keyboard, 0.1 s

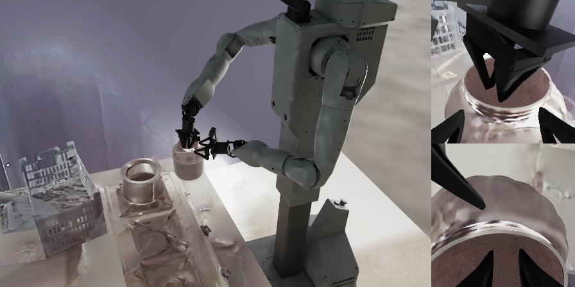R -142 1235 1763, -9 98 -19, -90 -16 -41, 25. L -82 1221 1750, -94 17 29, 29 -1 96, 70. Base. Head 0 54. Camera 1393, 0 56 83, 100 0 0

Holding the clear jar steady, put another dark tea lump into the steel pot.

R> d1 f1 L> x1
